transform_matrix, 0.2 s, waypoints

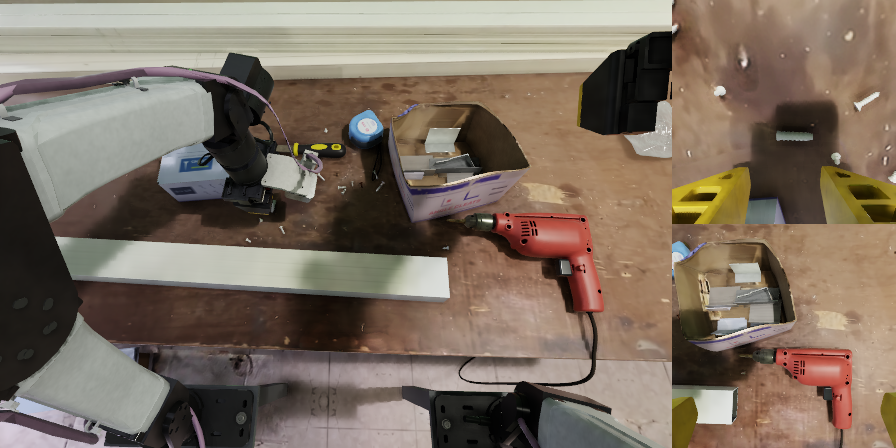R 279 -273 321, 51 0 -86, 1 -100 1, 94. L 343 136 54, 10 -7 -99, -99 11 -10, 36. Camera 62 -3 552, 41 3 -91, 2 -100 -3
right matrix: 0.863 0.008 0.506 0.279 0.011 -1.000 -0.002 -0.273 0.506 0.007 -0.863 0.321; gripper: 0.094
left matrix: -0.120 -0.988 0.096 0.343 -0.991 0.113 -0.072 0.136 0.060 -0.103 -0.993 0.054; gripper: 0.036

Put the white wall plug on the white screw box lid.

left matrix: -0.108 -0.994 0.034 0.343 -0.992 0.106 -0.061 0.136 0.057 -0.041 -0.998 0.032; gripper: 0.035
